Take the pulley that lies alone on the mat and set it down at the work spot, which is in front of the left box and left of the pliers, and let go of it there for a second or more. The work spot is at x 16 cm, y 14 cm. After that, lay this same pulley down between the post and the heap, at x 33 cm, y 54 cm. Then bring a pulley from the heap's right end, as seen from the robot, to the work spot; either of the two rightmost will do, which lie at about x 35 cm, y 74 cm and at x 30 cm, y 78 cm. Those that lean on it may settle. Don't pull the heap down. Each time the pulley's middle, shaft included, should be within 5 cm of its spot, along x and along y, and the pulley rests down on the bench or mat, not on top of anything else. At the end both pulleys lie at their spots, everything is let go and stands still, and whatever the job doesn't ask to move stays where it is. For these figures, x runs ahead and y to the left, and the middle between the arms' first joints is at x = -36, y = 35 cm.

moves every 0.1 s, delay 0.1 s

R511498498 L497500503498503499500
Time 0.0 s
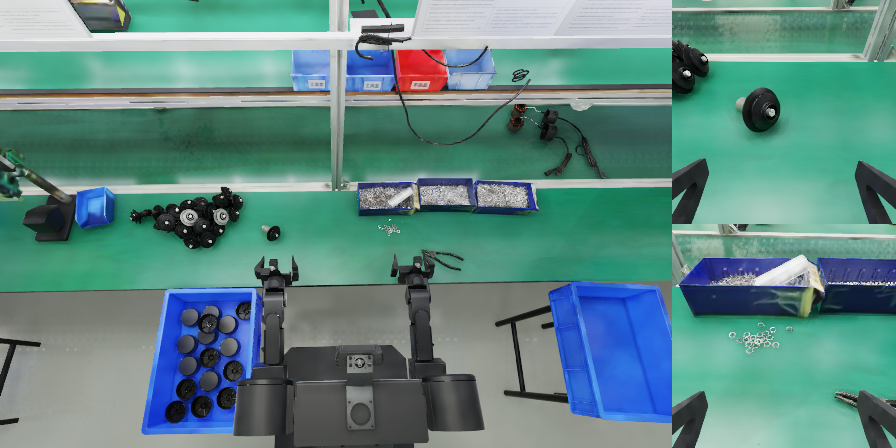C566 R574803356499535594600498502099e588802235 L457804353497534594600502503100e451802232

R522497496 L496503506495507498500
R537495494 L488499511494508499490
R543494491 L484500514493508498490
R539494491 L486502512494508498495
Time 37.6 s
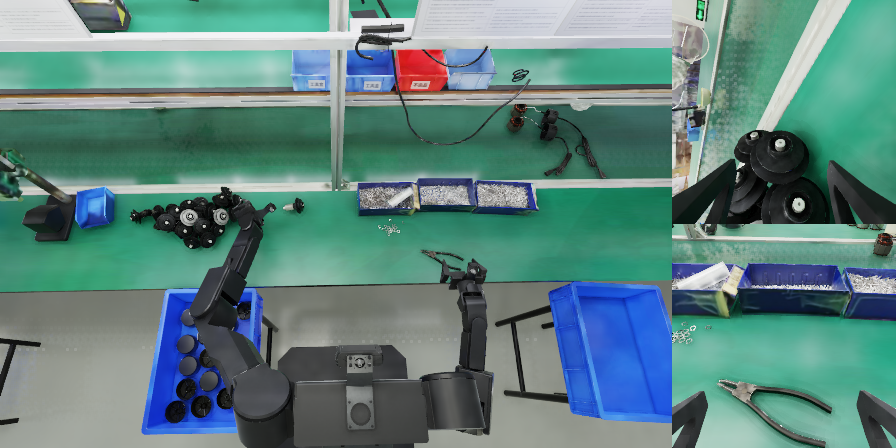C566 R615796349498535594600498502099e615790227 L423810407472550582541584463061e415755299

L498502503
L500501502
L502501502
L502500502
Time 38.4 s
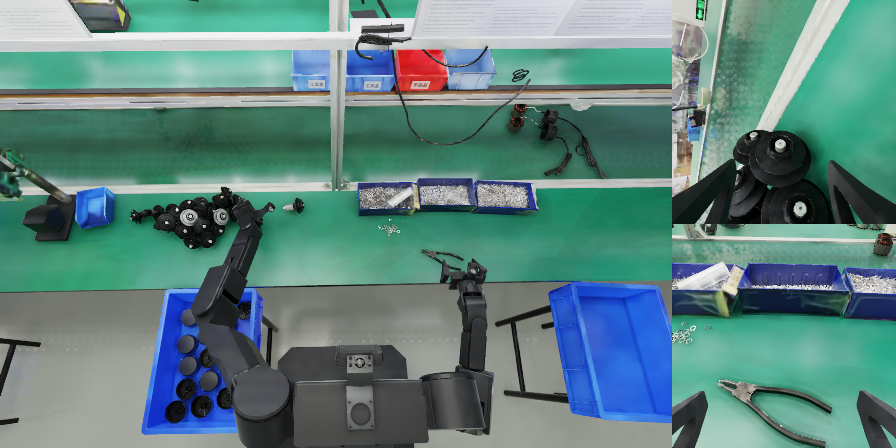C566 R615796349498535594600498502099e615790227 L421811408472550582540584463061e417755300

hold
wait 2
L496504506500500500493
L493508513499500500493
L489512516498499501488
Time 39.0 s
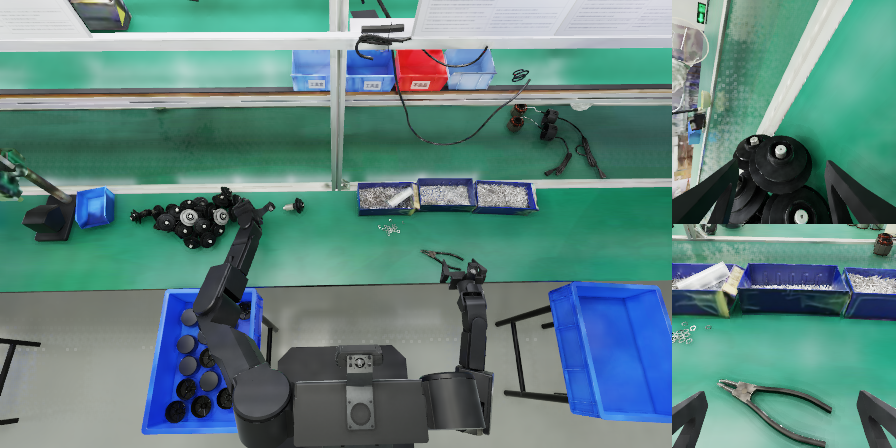C566 R615796349498535594600498502099e615790227 L421812410473550583539584463056e418754302

L488511514499499502492
L487511507498498502500
L487511504498498501494
L488508506499498501494
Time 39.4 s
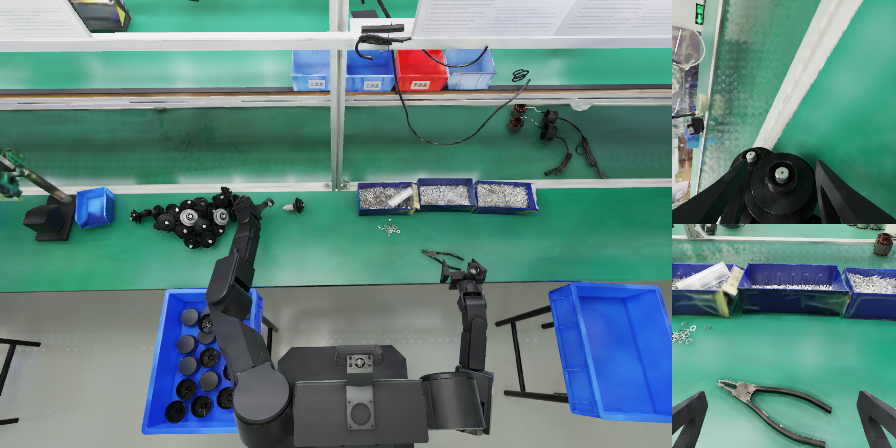C566 R615796349498535594600498502099e615790227 L419815415473550582538584462046e426753308

L491506506
L494505503
L492505500
L489506499
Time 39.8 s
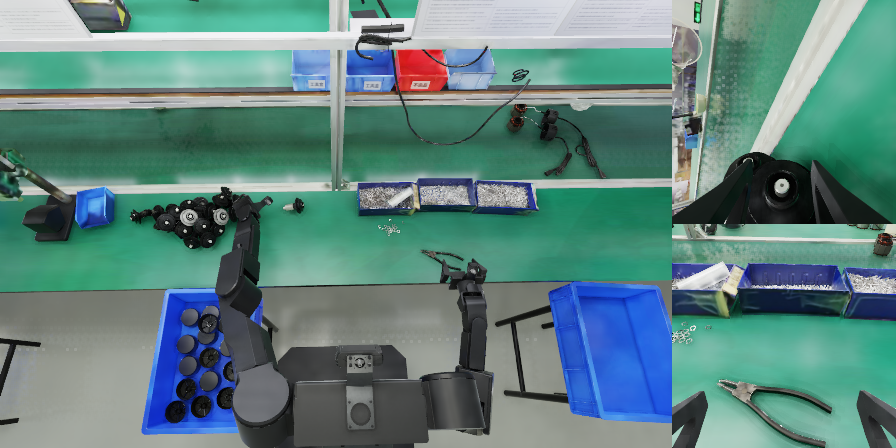C566 R615796349498535594600498502099e615790227 L417817418473550582538584461040e433751313

L490505500
L490504500
L492503499
L492503497
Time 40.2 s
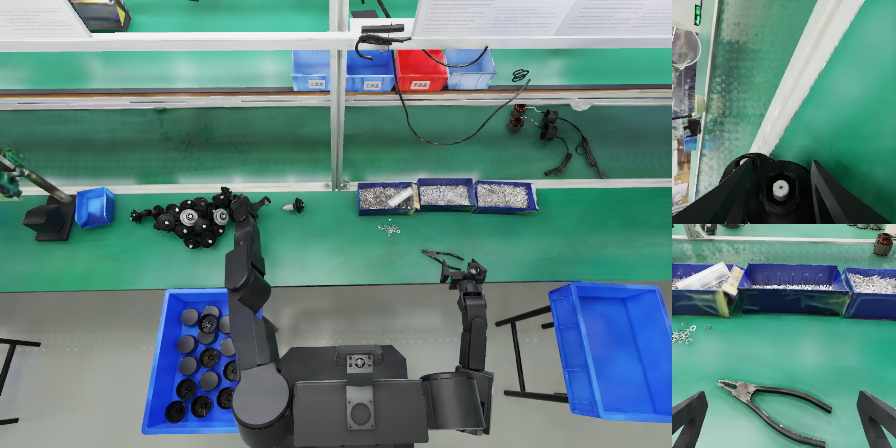C566 R615796349498535594600498502099e615790227 L416818419473550582538584461040e440749317

L493503497
L496502498
L498502499
L498502499
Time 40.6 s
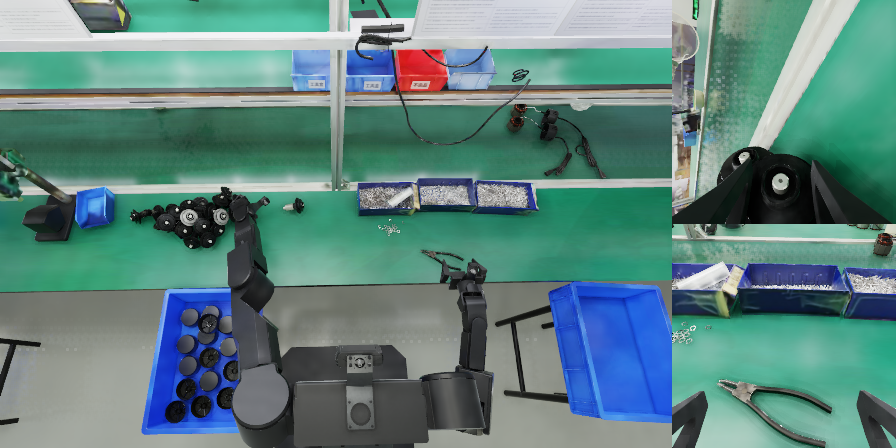C566 R615796349498535594600498502099e615790227 L414818418472551582538584461040e442748318

L498502499
L498502499
L498502499
L498502499
L499501499
hold
L499501500500501500460
L499501500500501500460
L500500500499500500476
L500500500500500500477
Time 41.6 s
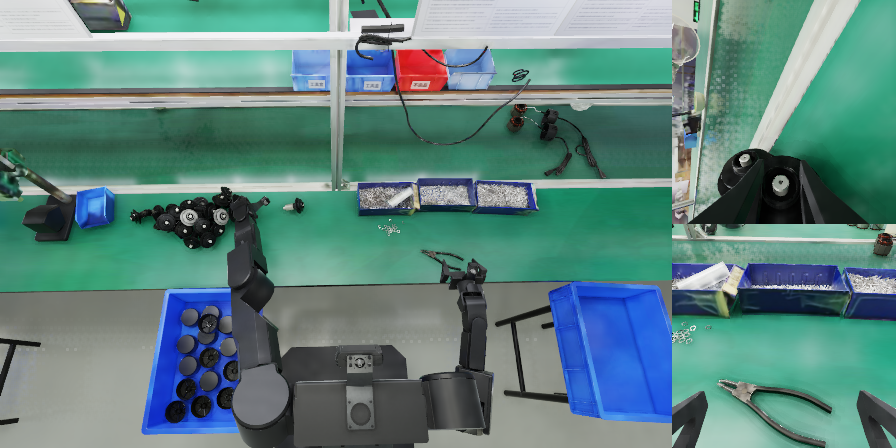C566 R615796349498535594600498502099e615790227 L415818418473550582538584461024e442748318

L500501500500500500477
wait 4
L504500501
L508499502
L512499503
L517499504
L521498505
L528497507501503498490
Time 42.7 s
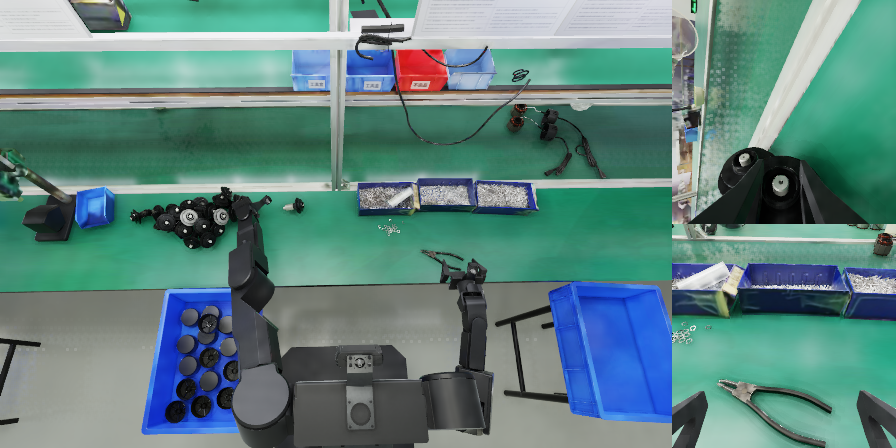C566 R615796349498535594600498502099e615790227 L417818419470551580538584461024e442749318

L522497506
L522497506
L523493505
L530488506502502498490
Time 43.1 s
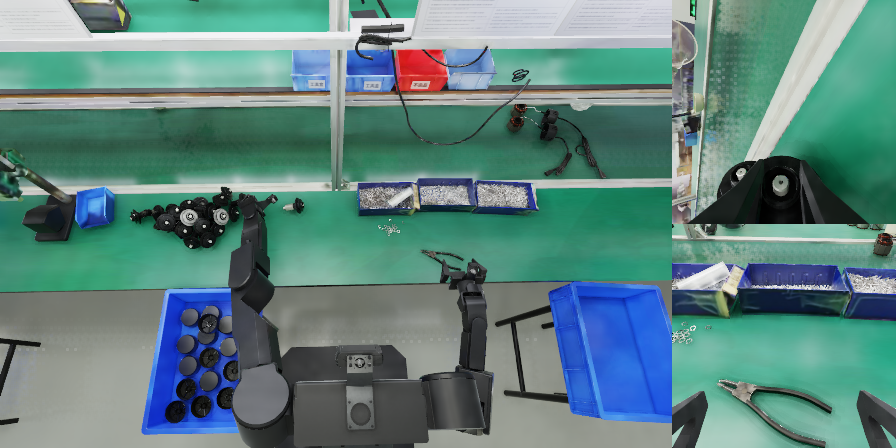C566 R615796349498535594600498502099e615790227 L422818420468552580538584460024e441750317

L539477507503505497490
L533470503502503498490
L533470495503505498490
L538475487503508497490
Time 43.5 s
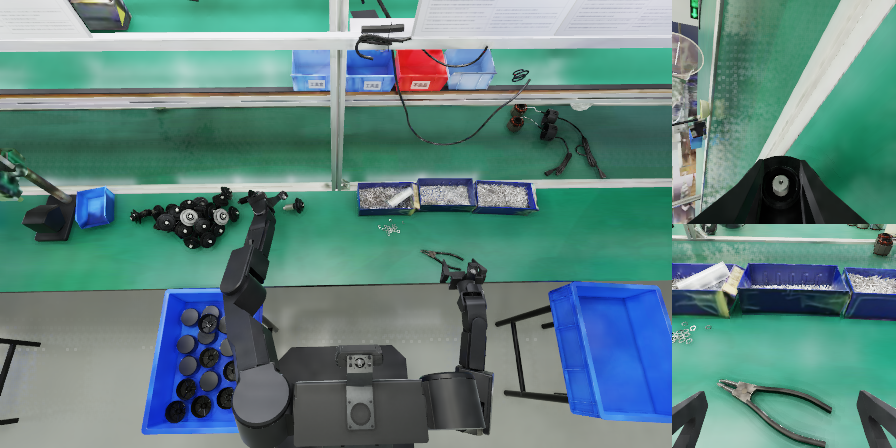C566 R615796349498535594600498502099e615790227 L432811420469551580536584460024e435751314

L534485485502508496490
L529489480502508497490
L527488476502508497490
L528489470501509497490
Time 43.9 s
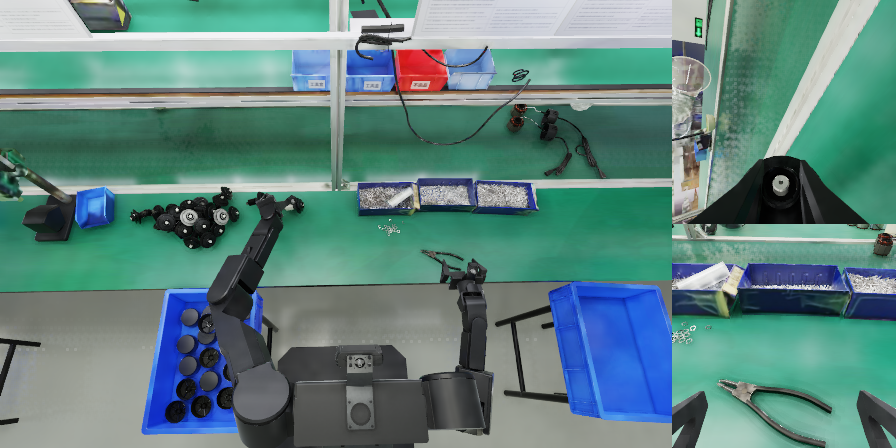C566 R615796349498535594600498502099e615790227 L443806414476551583533584458024e426753308

L521492479501507498490
L526490481502508498490
L529491476501508498490
L532490471501510498490
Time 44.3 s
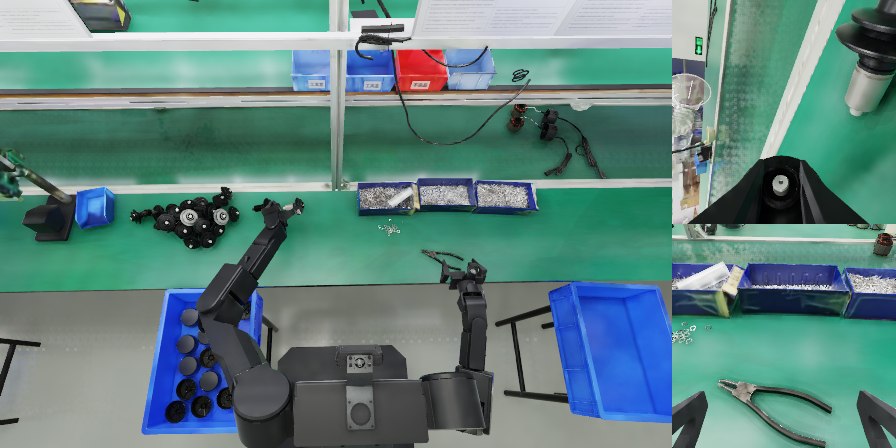C566 R615796349498535594600498502099e615790227 L450804405483551585531584456024e419755302

L523495478500507499490
L525495481500507499490e495507490
L530493481501509499490e496508491
L535493477502510497490
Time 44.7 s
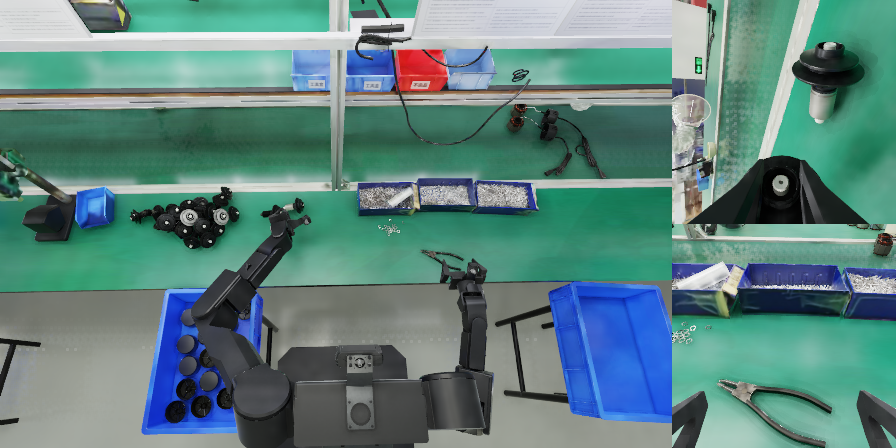C566 R615796349498535594600498502099e615790227 L460804397492551585526584452024e416757298

L524492484502507498490
L524492487501507499490
L529494485501508500490
L538495482501510499490
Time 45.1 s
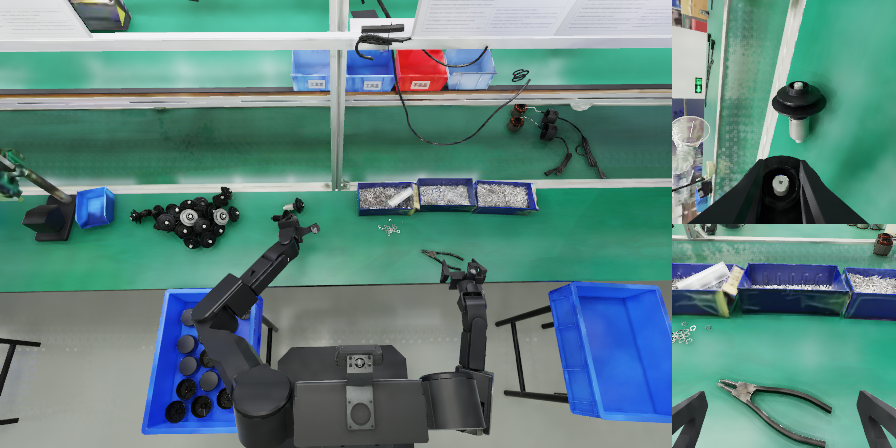C566 R615796349498535594600498502099e615790227 L469803391500551586522584450024e416759296

L530497486501508498490
L532498488501508499490
L540498487501509499490
L550497485501511498490
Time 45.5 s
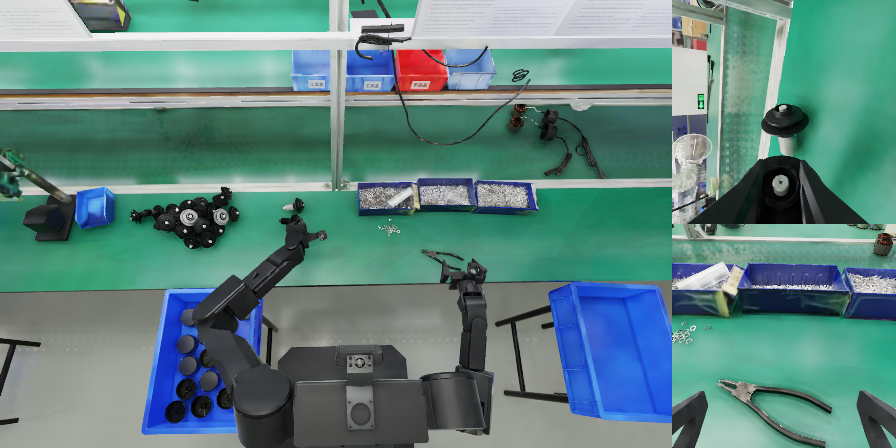C566 R615796349498535594600498502099e615790227 L478803387507551586516584449024e417760297

L539496489501509497490
L534496489500509498490
L535497489500509499490
L546496487501511498490
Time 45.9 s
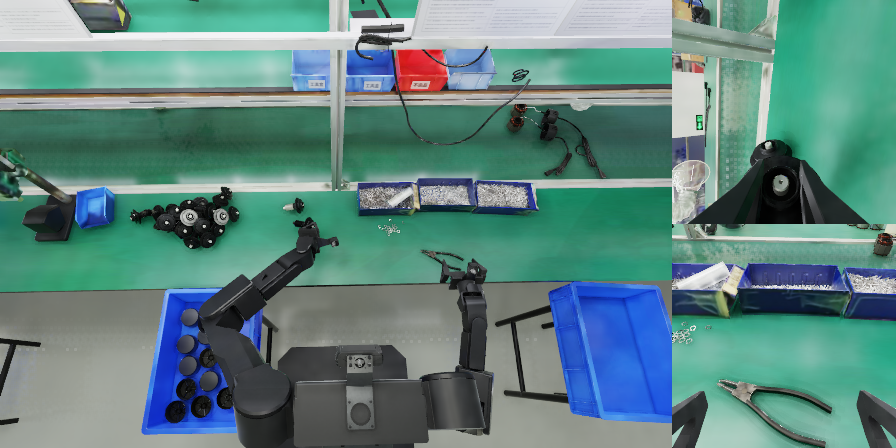C566 R615796349498535594600498502099e615790227 L490805383516552584511584446024e421761299

L539493490502509497490
L536492490502508498490e513507503
L536493490501509499490
L546493488500510497490
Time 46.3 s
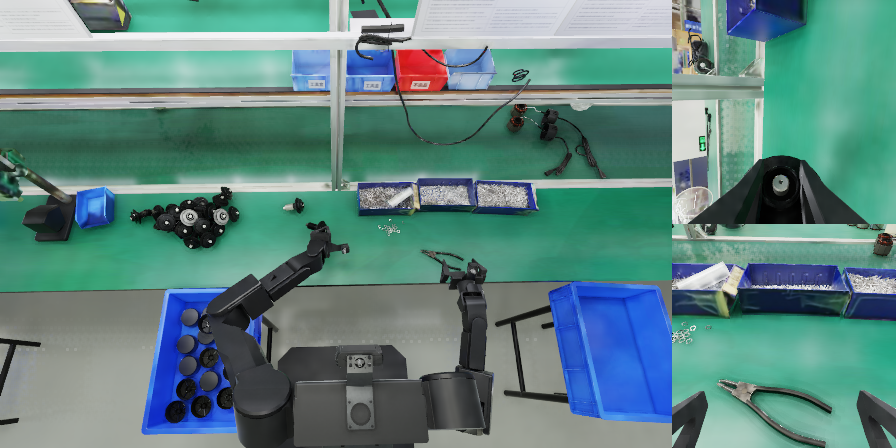C566 R615796349498535594600498502099e615790227 L500806381524551583505584446024e425763300

L535493491501507497490
L532495490501508498490
L534496490501509499490
L543495489501510499490
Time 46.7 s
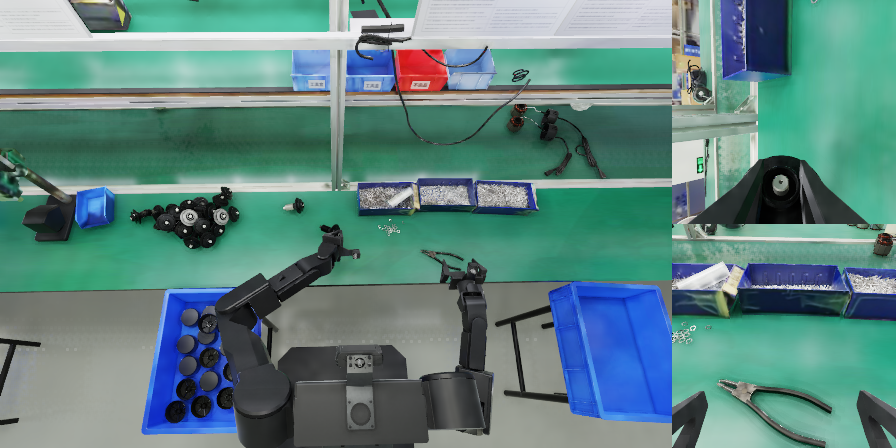C566 R615796349498535594600498502099e615790227 L513806377533551579501584445024e430765302

L535492493502507498490
L530492496502507499490
L531495495501508499490
L538495493502509499490
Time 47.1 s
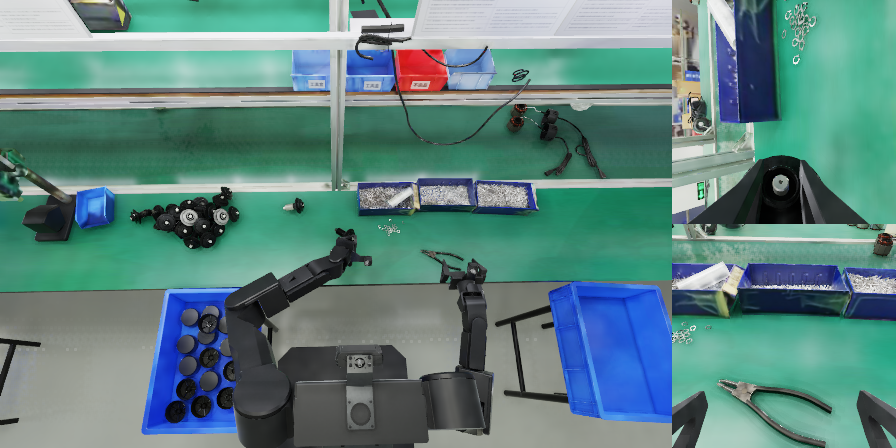C566 R615796349498535594600498502099e615790227 L527807372543551574495583445024e437766305

L532492494502507499490
L530493494501507499490
L532494495501508499490
L540495493501509500490e526502507
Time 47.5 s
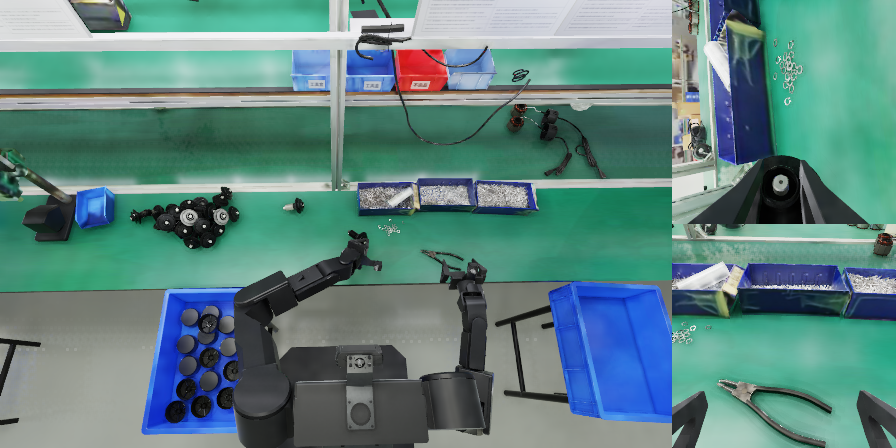C566 R615796349498535594600498502099e615790227 L539808369551551569489584446024e443766308

L532493494501507499490e521502504
L530493494501506497490
L531495494501507498490
L536498493501508500490
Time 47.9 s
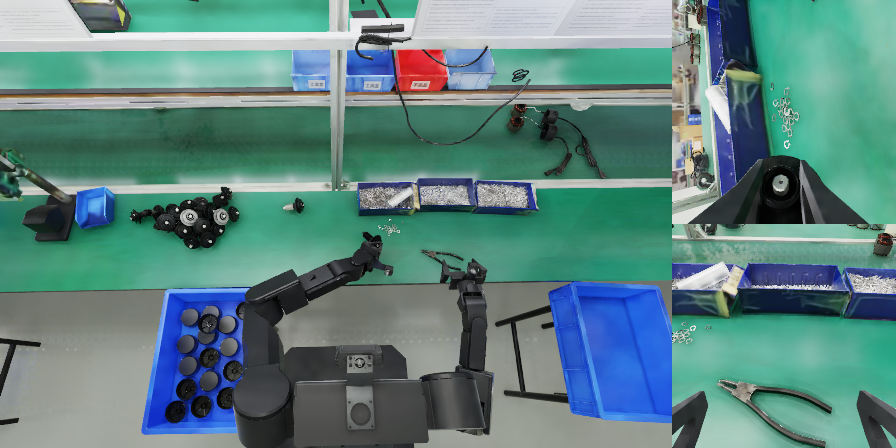C566 R615796349498535594600498502099e615790227 L551808366558551564483584448024e451767310

L532493493501507499490
L530495496501505499490
L529502497501505500490
L532505495501506500490
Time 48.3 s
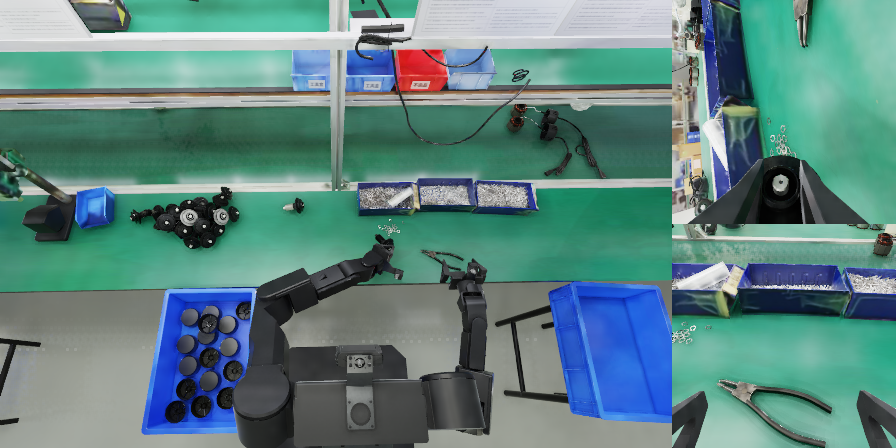C566 R615796349498535594600498502099e615790227 L562809363563551558479584449024e459767312

L529499495501505499490
L519502501
L512504504
L510506502
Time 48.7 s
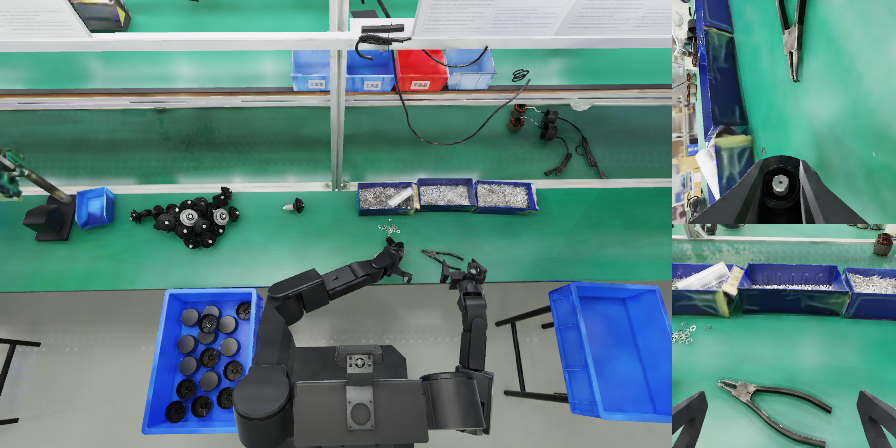C566 R615796349498535594600498502099e615790227 L571813361566551555476584451024e468767312

L511505500
L511504498
L509501498
L507502497
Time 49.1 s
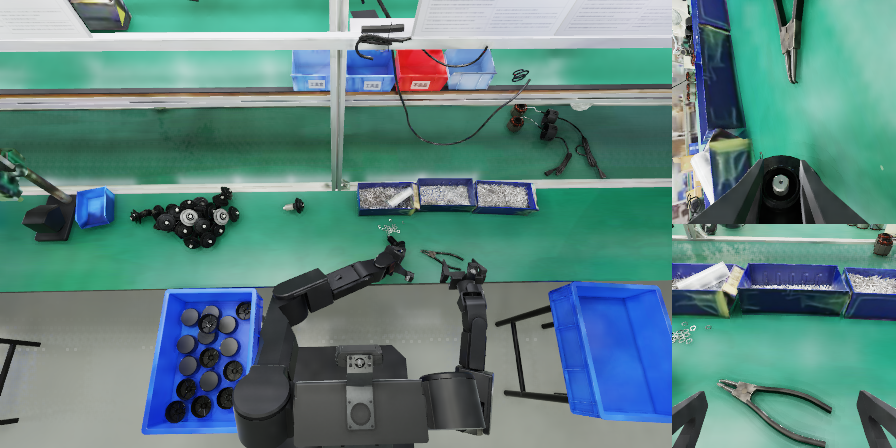C566 R615796349498535594600498502099e615790227 L572815363565551556476584451024e471767312

L507504496
L507507495
L507505495
L506502496
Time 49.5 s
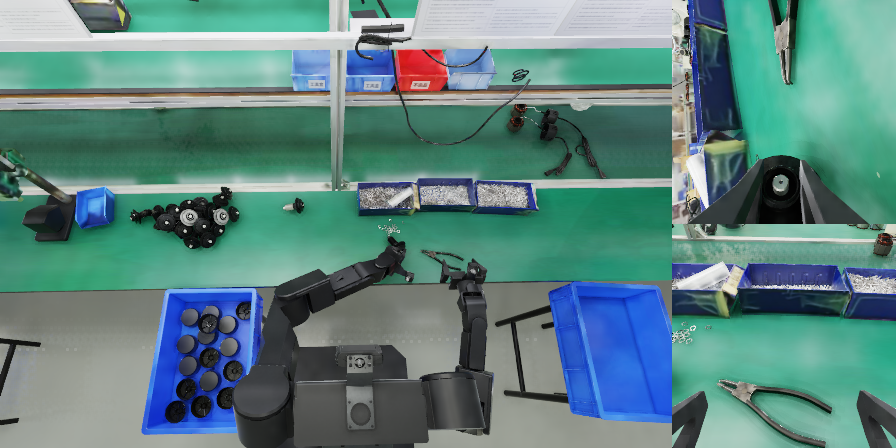C566 R615796349498535594600498502099e615790227 L573817363565551556476584452024e472767312

L506498497
L507497496
L507497495
L507497495
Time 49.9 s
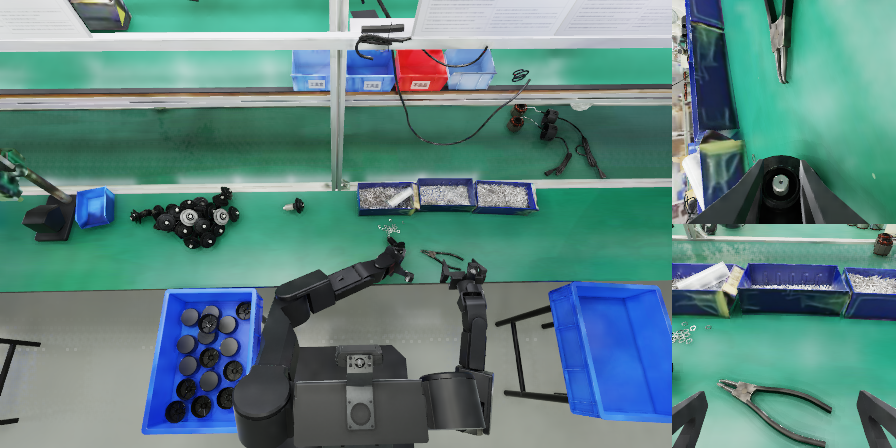C566 R615796349498535594600498502099e615790227 L573818363565551556476584451024e473768312

L505498496
L503498497
hold
hold
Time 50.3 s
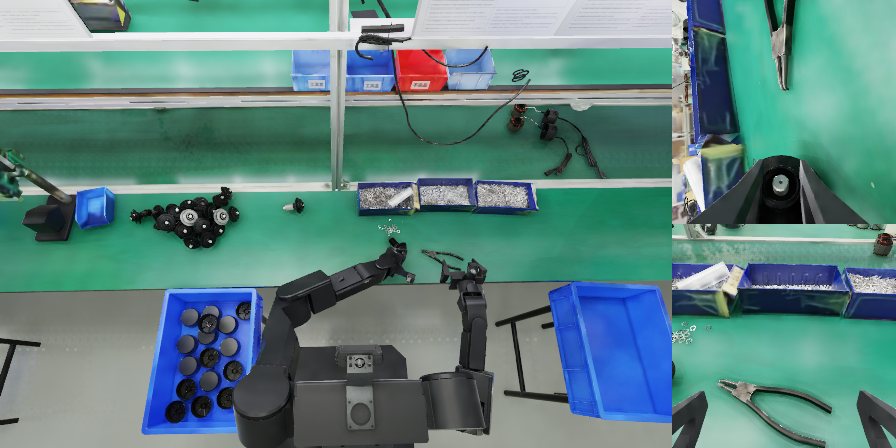C566 R615796349498535594600498502099e615790227 L574818362566551556476584451024e473768311

L500502500
L500504500
L500504500500501500523
L500503500500500500523
L499502501500500500520
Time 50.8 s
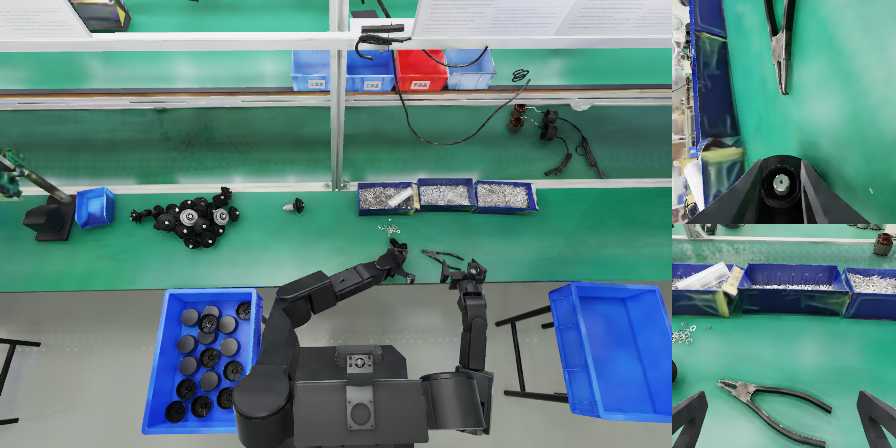C566 R615796349498535594600498502099e615790227 L575817362567549555477585452034e473768311

L498503500
L497504501
L497504502
L497504501
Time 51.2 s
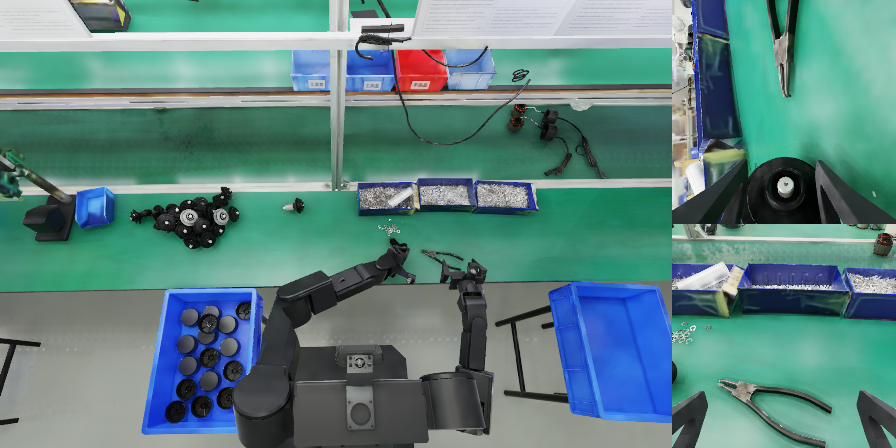C566 R615796349498535594600498502099e615790227 L575817362568549555477585452046e474768311

L497499495
L498494488
L494485480
L486481476
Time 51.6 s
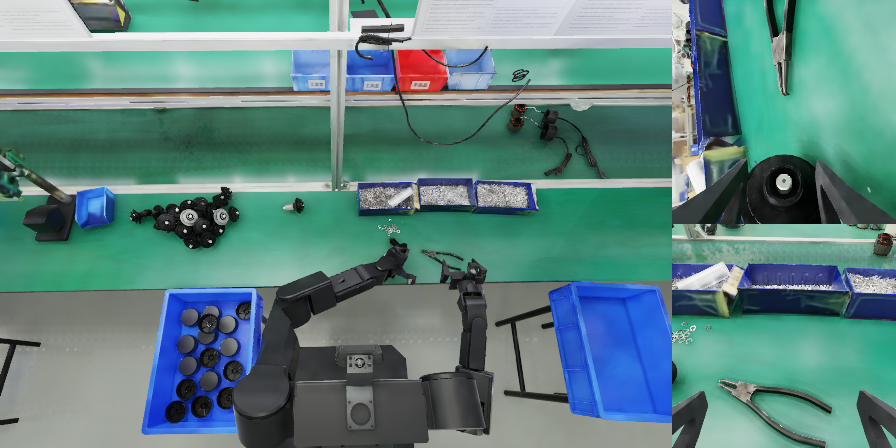C566 R615796349498535594600498502099e615790227 L575816360566550556476585453046e472768311

L480471478
L481461478
L489458483500501496500
L493463488501501496500
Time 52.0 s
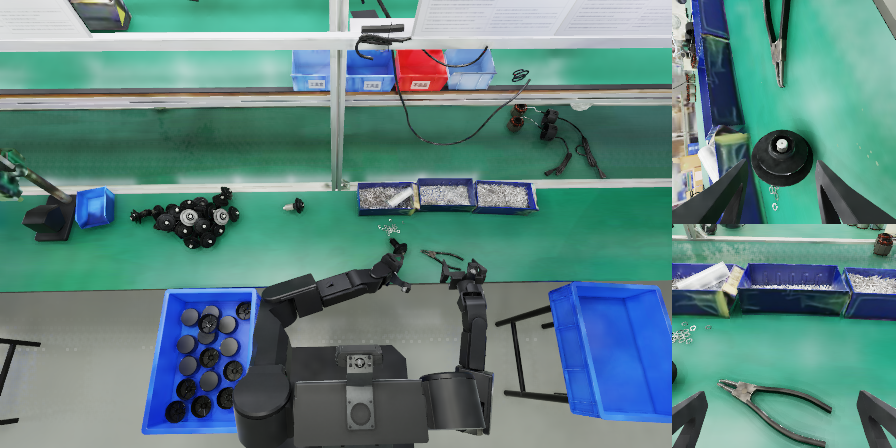C566 R615796349498535594600498502099e615790227 L567809351565552555475584451046e462769310

L496477495
L497486501
L497491505
L496492506
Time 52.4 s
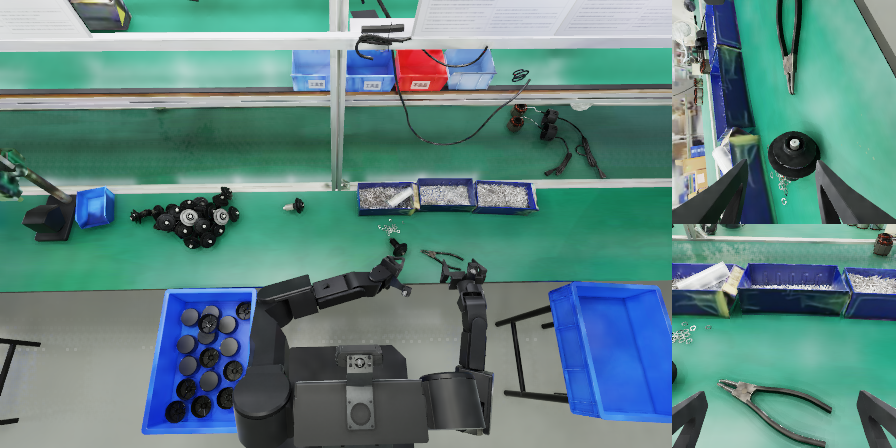C566 R615796349498535594600498502099e615790227 L567803348567550555476584452046e459769310

L497494505
L498497502
hold
hold
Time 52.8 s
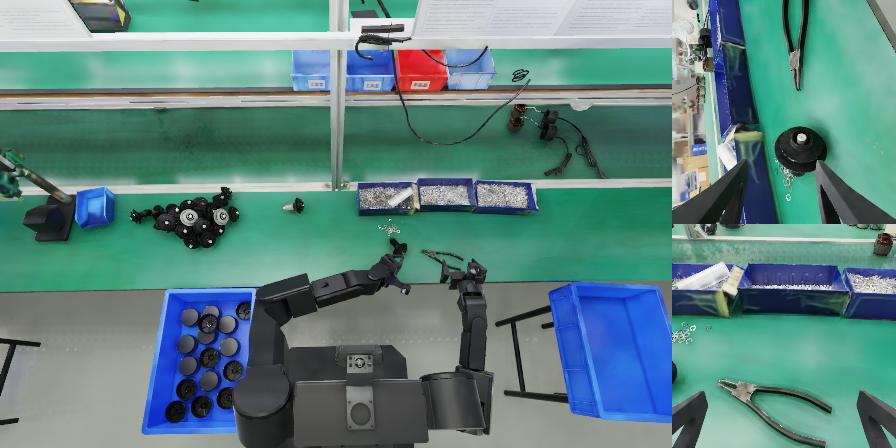C566 R615796349498535594600498502099e615790227 L566802349567550555477585452046e458768310

hold
hold
hold
hold
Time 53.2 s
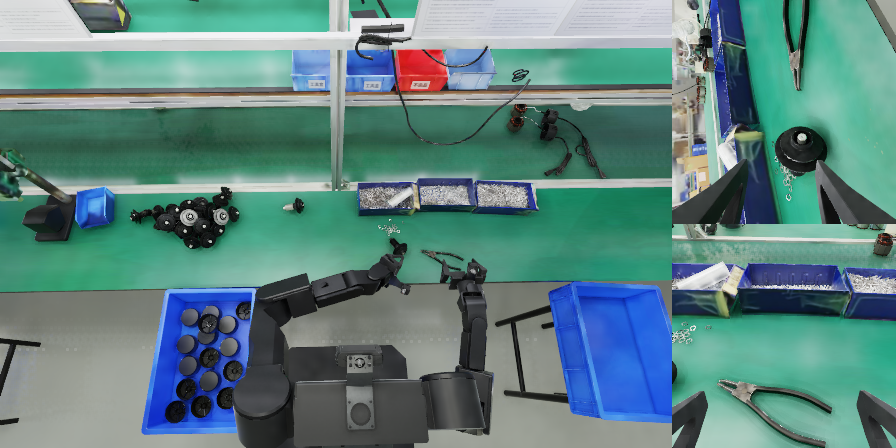C566 R615796349498535594600498502099e615790227 L566802349567550555477585452046e458768310

hold
hold
hold
hold
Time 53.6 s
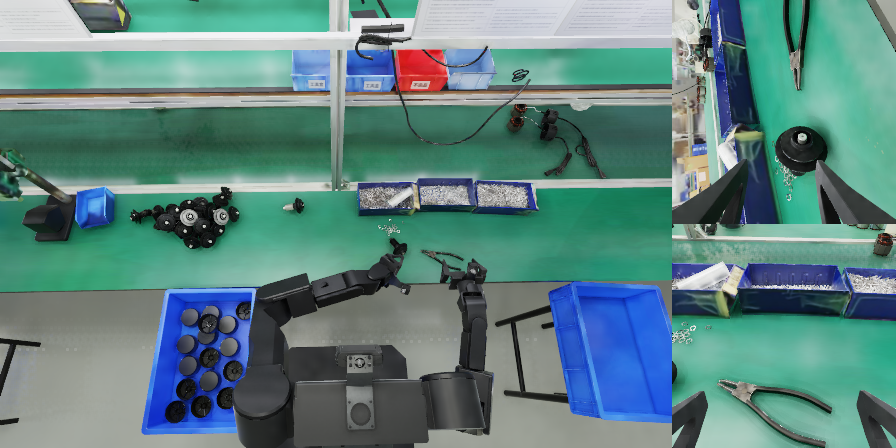C566 R615796349498535594600498502099e615790227 L566802349567550555477585452046e458768310

hold
hold
hold
hold
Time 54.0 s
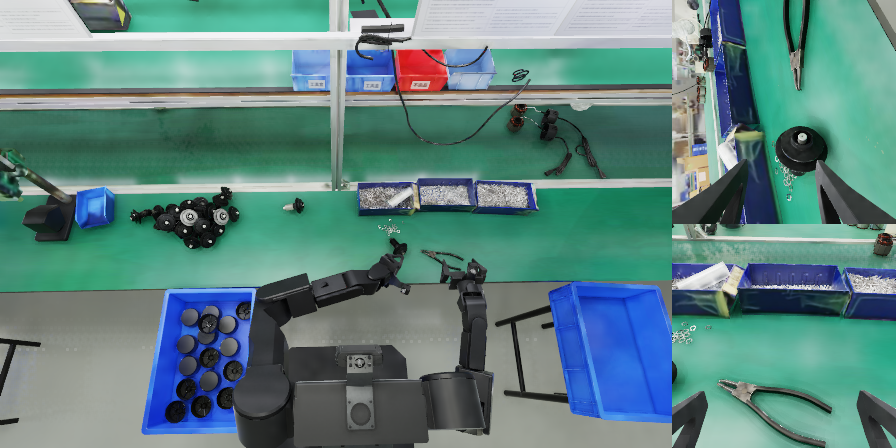C566 R615796349498535594600498502099e615790227 L566801349567550555477585452046e458768310

done
